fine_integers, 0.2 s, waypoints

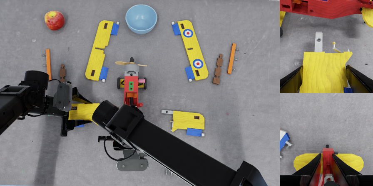R 223 21 62, -7 0 -100, -1 100 0, 16. L 323 162 52, 3 -76 -65, -100 -3 -1, 60. Camera 145 -8 766, 32 0 -95, 1 -100 0
22343,2075,6236,139,-30739,-32,1572,32264,16167,5242,17405,-16888,8078,5977

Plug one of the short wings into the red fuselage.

22343,2089,6237,140,-30756,60,408,32264,16162,5467,17376,-16774,8100,4794
